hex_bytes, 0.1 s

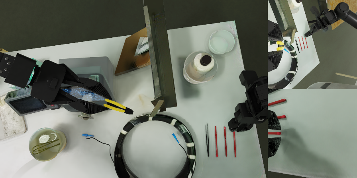R 340 824 -43, -1 90 -44, 100 0 -1, 15. L -101 484 39, 79 54 -29, -35 0 -94, 18. Camera 840, -7 99 15, 100 7 0

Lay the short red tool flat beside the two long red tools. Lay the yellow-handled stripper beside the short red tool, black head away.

800800800800800800C98800800800800800800FFF
